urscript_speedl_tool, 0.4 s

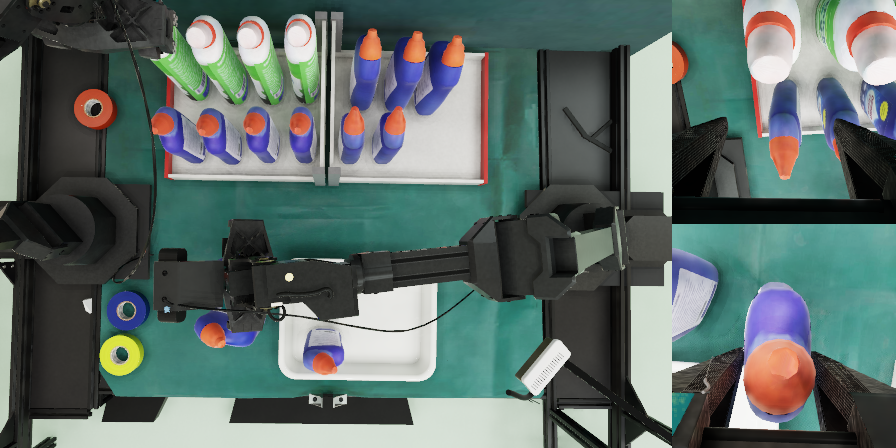R -141 668 -53, -35 94 0, 1 1 100, 38. L -250 544 248, 0 98 20, 99 3 -10, 63. Camera 854, 2 100 3, 100 -2 0

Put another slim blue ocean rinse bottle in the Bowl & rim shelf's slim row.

speedl(in_tool([-0.189, 0.123, -0.134, -0.32, -0.14, 0.93]), a=5) # right
rq_move(255) # right
speedl(in_tool([-0.245, 0.102, -0.035, -0.11, -0.13, 1.27]), a=5) # left
rq_move(17) # left
